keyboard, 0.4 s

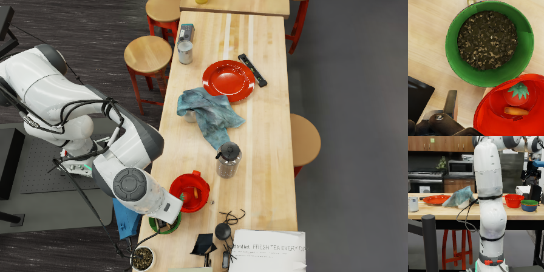R -134 863 175, 5 100 5, -32 -3 95, 87. Camera 1040, 0 89 45, 100 0 0

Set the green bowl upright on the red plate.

> a8 f3 s6 k2 e2 j2
